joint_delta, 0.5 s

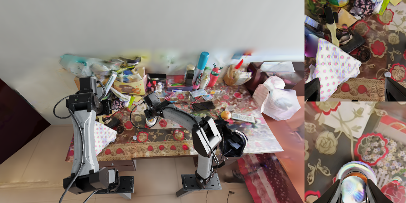R joints 38 108 85 -37 6 11, 382 37 117, 45 22 -86, 44 -90 0, 28. L joints 9 77 99 -83 0 0, 281 282 312, 48 7 -87, 15 -99 0, 71. Camera -125 56 887, 62 -4 -78, -3 -100 2

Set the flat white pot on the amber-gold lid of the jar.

R499503478514498498490
